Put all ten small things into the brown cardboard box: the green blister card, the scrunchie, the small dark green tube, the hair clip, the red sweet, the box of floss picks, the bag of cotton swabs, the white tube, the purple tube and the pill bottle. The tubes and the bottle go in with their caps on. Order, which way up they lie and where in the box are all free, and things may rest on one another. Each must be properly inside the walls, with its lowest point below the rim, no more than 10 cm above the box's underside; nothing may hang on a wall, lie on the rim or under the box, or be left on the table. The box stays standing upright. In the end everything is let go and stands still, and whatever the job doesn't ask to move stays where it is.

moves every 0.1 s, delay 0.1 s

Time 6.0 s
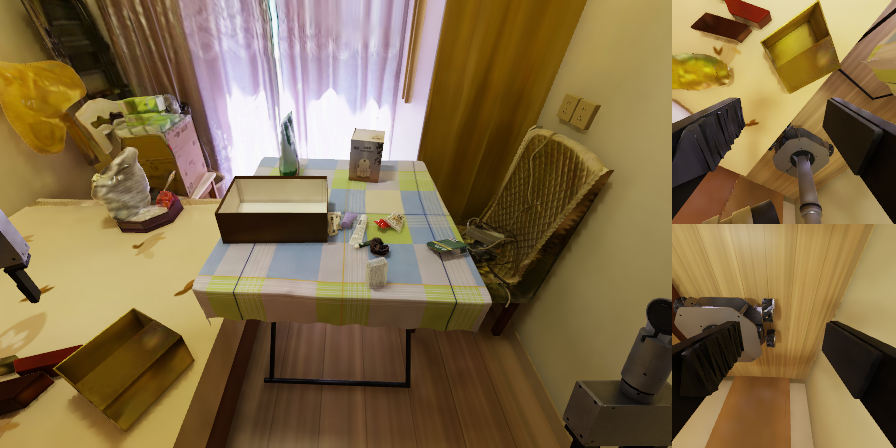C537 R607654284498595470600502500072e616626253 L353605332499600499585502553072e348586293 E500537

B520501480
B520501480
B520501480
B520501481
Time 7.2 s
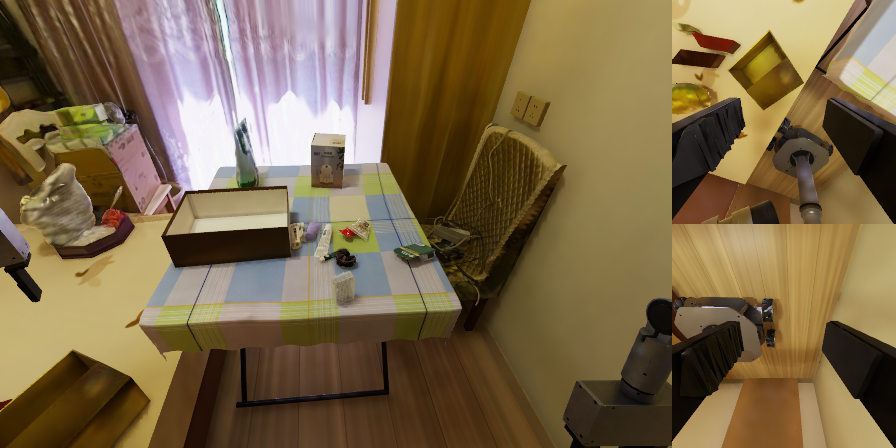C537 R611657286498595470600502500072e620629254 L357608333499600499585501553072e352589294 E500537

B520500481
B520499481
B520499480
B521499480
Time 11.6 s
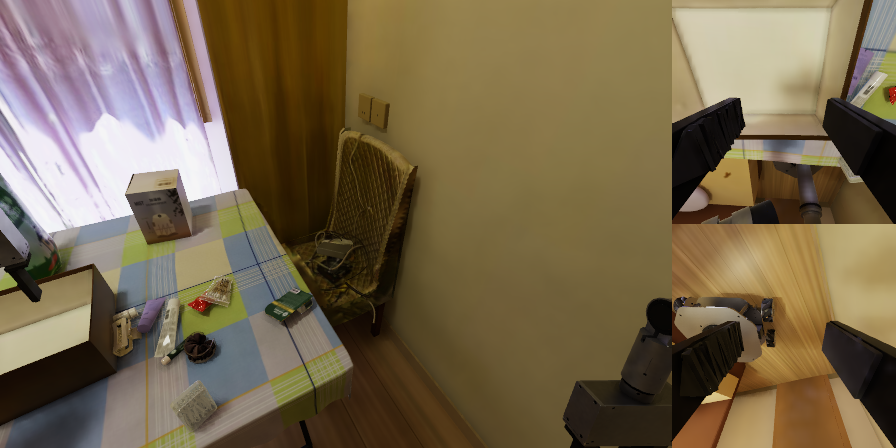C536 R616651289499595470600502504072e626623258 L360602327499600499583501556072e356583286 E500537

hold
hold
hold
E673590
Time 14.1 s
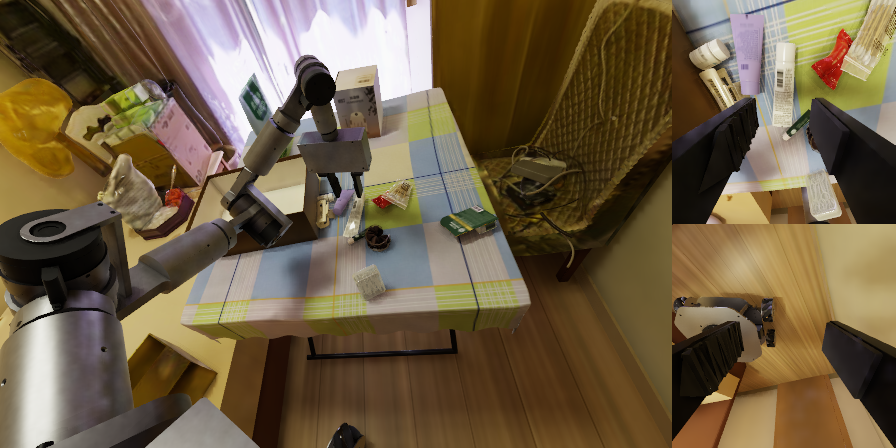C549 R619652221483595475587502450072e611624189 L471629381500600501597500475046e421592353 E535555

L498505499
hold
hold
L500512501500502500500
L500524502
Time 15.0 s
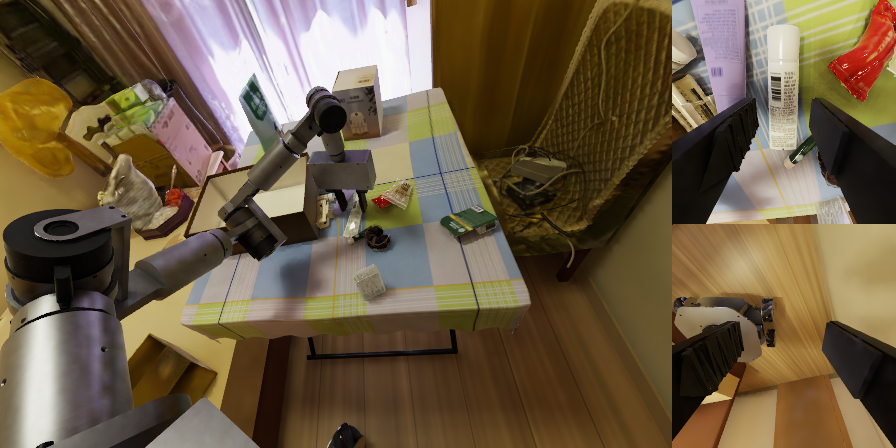C549 R619652221483595475587502450072e611624189 L471643382499600500596500472046e417597350 E535555

L499516499
L499515500
L500508500500501500495
L499502499500501500495
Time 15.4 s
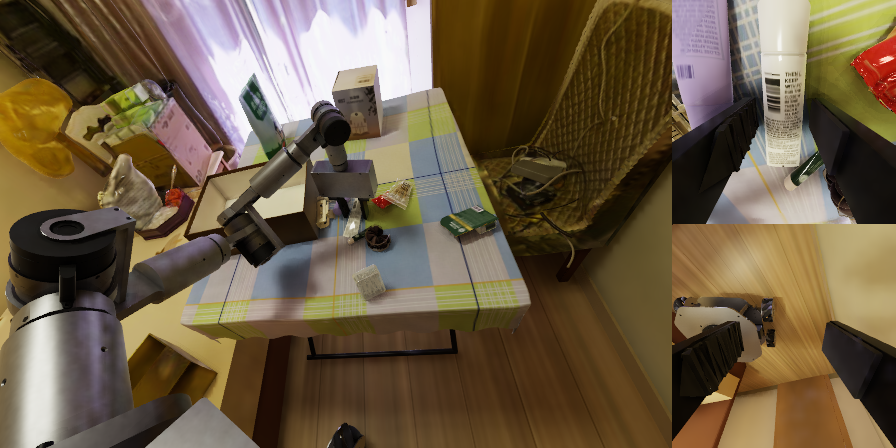C549 R619652221483595475587502450072e611624189 L471649382499600500596501472043e416599348 E535555

L500500500500500500492
L500500500500500500495
L500500500500500500492
L500500500500500500495
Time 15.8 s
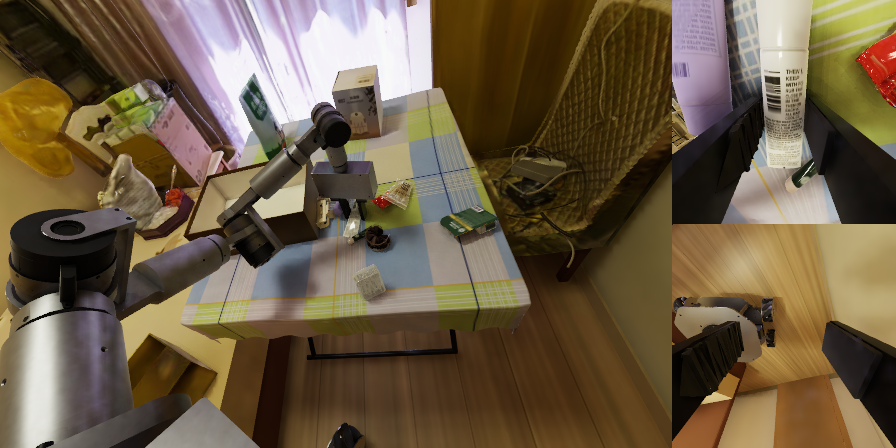C549 R619652221483595475587502450072e611624189 L471649382499600500596501471033e416599348 E535555

L500500500500500500492
L500500500500500500495
L500500500500500500492
L500487500500500500495
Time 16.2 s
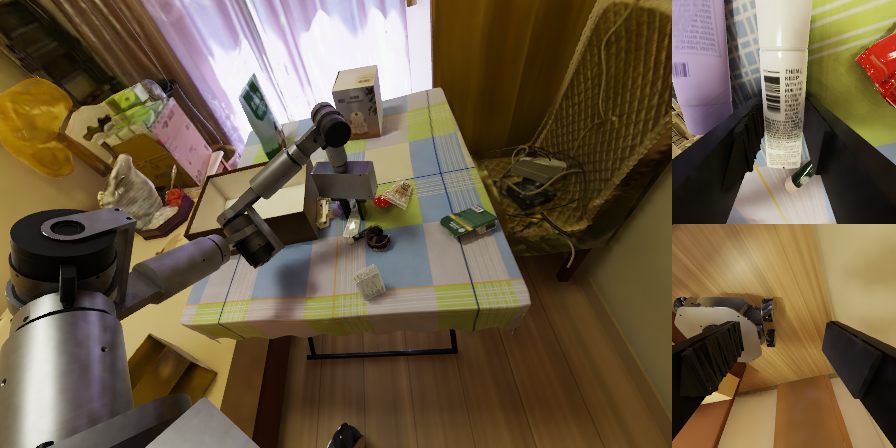C549 R619652221483595475587502450072e611624189 L471649382499600500596501471032e416598349 E535555

L500474500500500500495
L500457501500496496495
L498444502499492492506
L490441506499491490500
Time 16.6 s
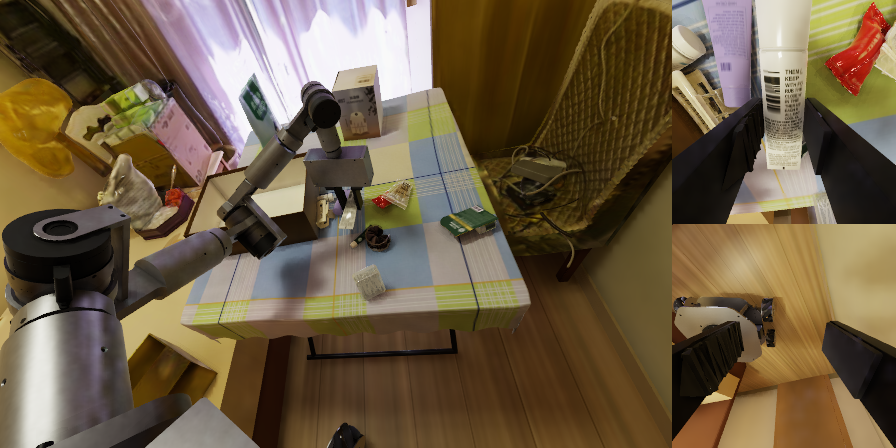C549 R619652221483595475587502450072e611624189 L470632382504600499597496477032e416594352 E535555

L483442509499491490500
L469453514499492490500
L459464519500492490500
L449481522499490490500e463500499
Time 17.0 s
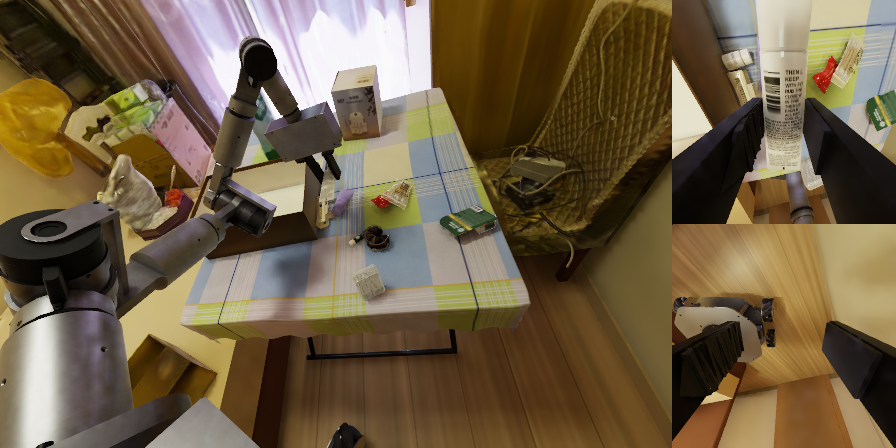C549 R619652221483595475587502450072e611624189 L457611387519598499598481490032e407590355 E535555

L444494522499491490500e458505494
L445510516499492492500
L448522512499492493500
L466535500499495497500
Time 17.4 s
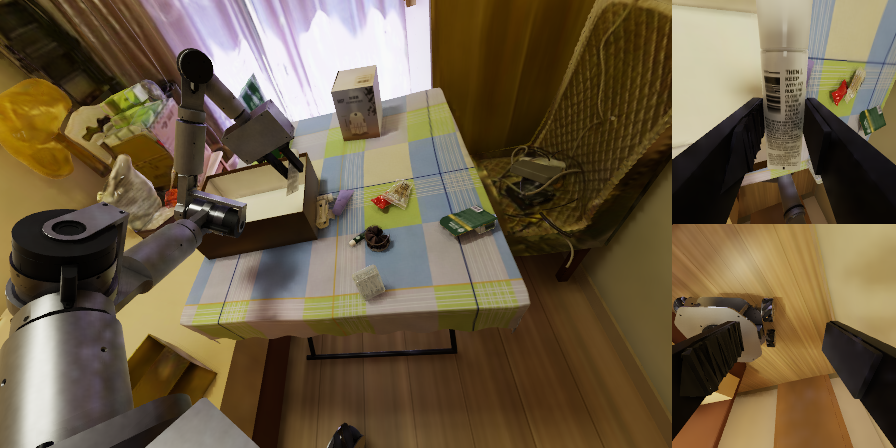C549 R619652221483595475587502450072e611624190 L434614394533594501594467502032e391593350 E535554

L484543490
L494541486
L498535487
L500527490
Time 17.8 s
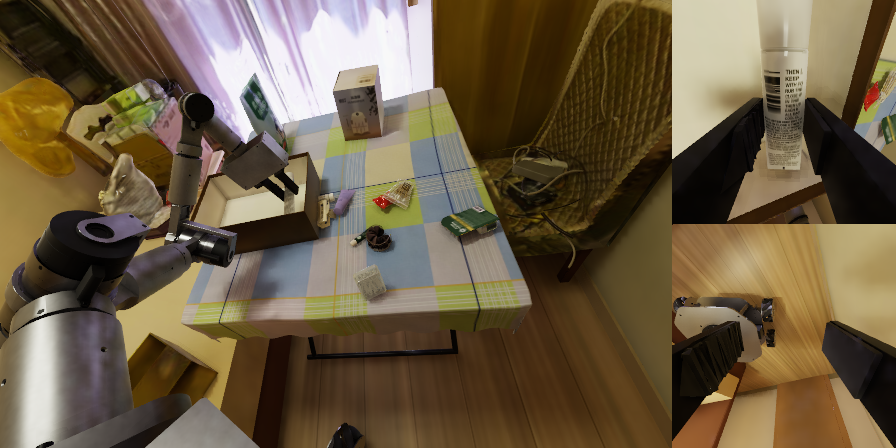C549 R619652221483595475587502450072e611624189 L430630390533594501594467504032e384602341 E535554

L499520492
L500516494
L500515495
L500515497
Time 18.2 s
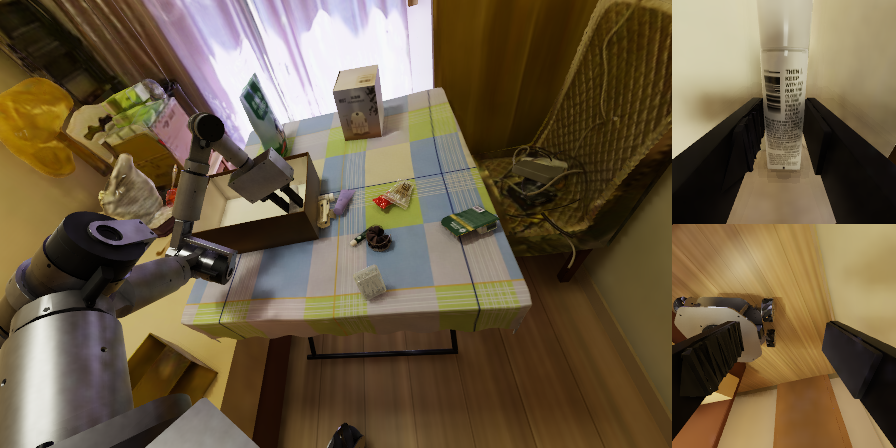C549 R619652221483595475587502450072e611624189 L430638388533594501594467504032e383607335 E535554

L500515498
L499514499
L499514500
L500508500
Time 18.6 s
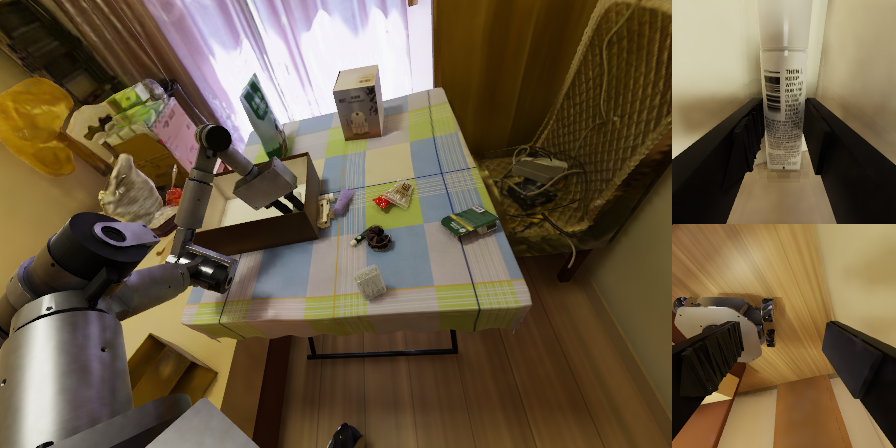C549 R619652221483595475587502450072e611624189 L430644387533594501594467503032e382609332 E535554

hold
hold
hold
L500499500500500500514
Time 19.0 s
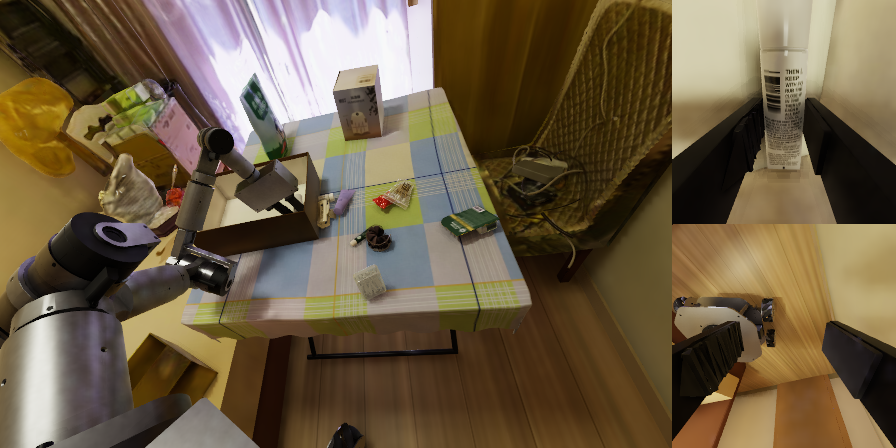C549 R619652221483595475587502450072e611624189 L430645387533595501594467504032e382609332 E535554

L500499500500500500513
hold
L500499500
L500490500
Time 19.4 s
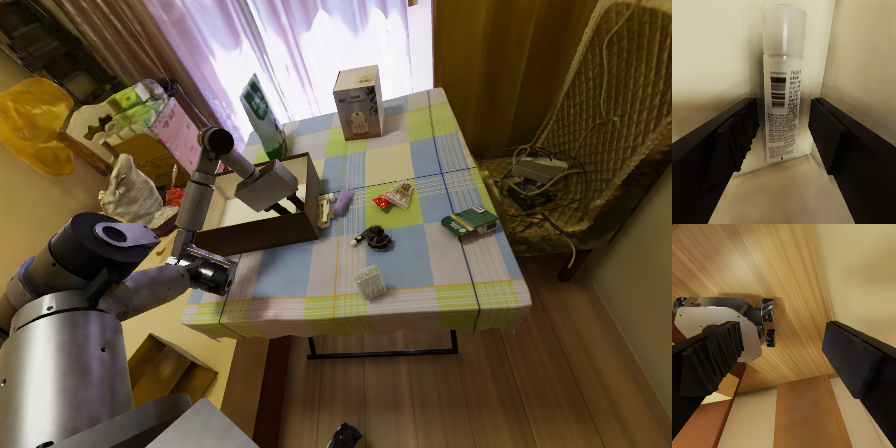C549 R619652221483595475587502450072e611624189 L430644387533595501594467504045e382609332 E535554

L500482500
L498474501
L495469501
L493461502
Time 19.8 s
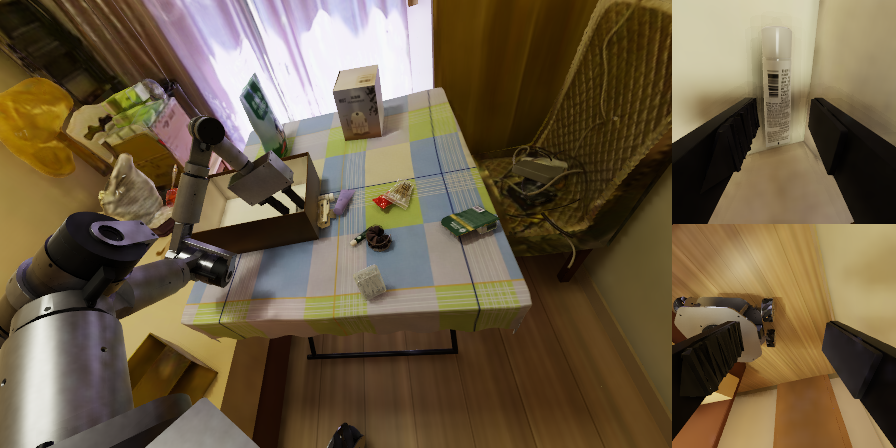C549 R619652221483595475587502450072e611624189 L429634387532595501595468504045e383605337 E535555

L493454502
L508451505500503503500
L522451507500506507500
L540467508499509511500
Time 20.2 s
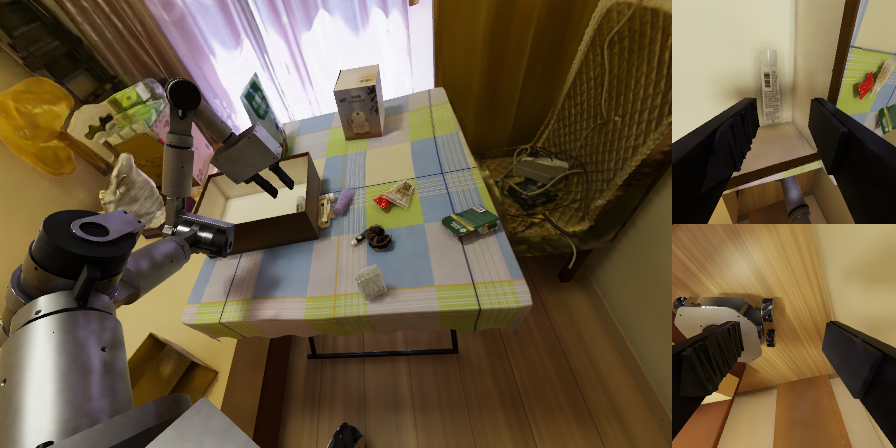C549 R619652221483595475587502450072e611624189 L432614388527596498596473500045e390594348 E535555

L554484509499512514500
L557499508499513515500
L555510507499512515500
L544527505498512515500
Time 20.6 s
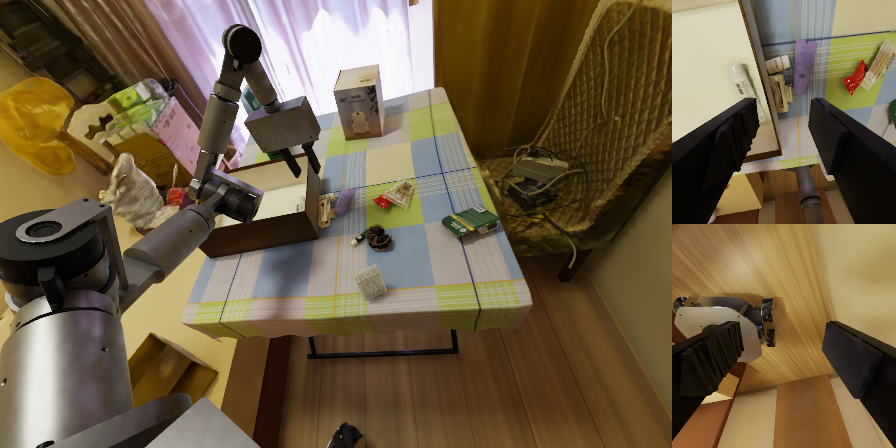C549 R619652221483595475587502450072e611624189 L454613392503600493598495483045e411582358 E535555

L534539504498512515500
L518537501499509513500
L507531499499507510500
L501517500499504505500
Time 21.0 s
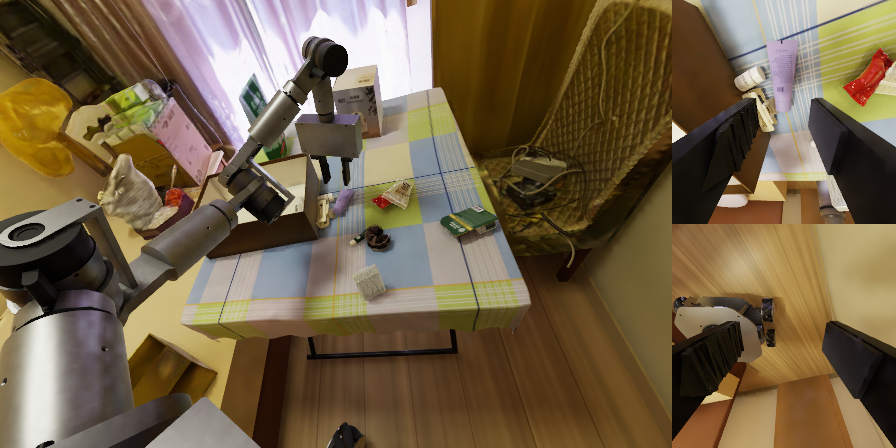C549 R619652221483595475587502450072e611624189 L463628393483598491594513468045e426580358 E535555

L500504499
hold
hold
L497510500502498500500
L494521499503496500500
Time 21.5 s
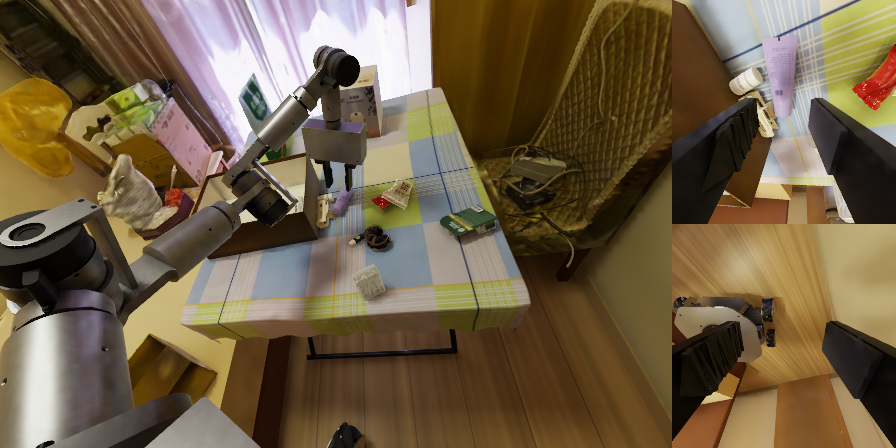C549 R619652221483595475587502450072e611624189 L463631393482598492594514468045e426582357 E535555

L492524498502496500500
L493522498502497500500
L496516498
L497511499
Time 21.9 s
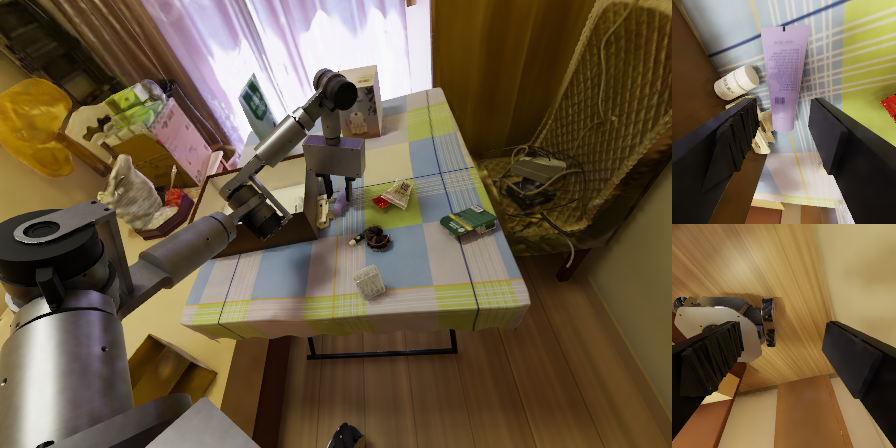C549 R619652221483595475587502450072e611624189 L460640392483598494595515472045e422587355 E535555

L497509499
L497509499
L498510499
L498510499
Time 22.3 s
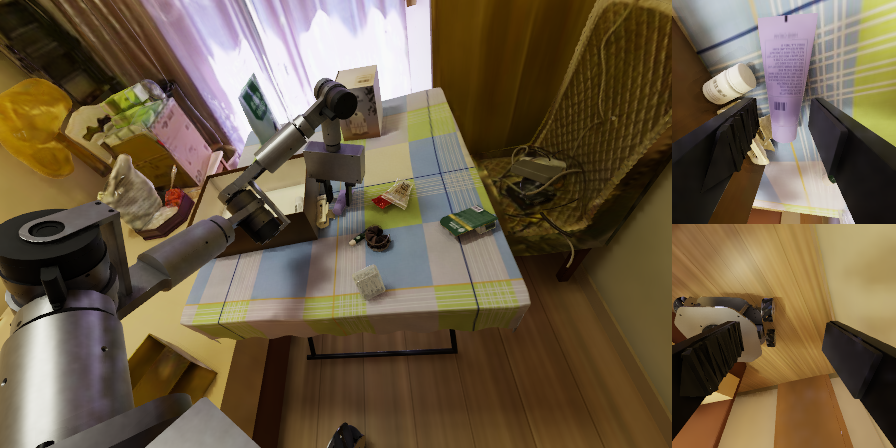C549 R619652221483595475587502450072e611624189 L460644392483598495595515473045e421589354 E535555

L498509499
L498509499
L498505500500500500495
L499501500500500500495
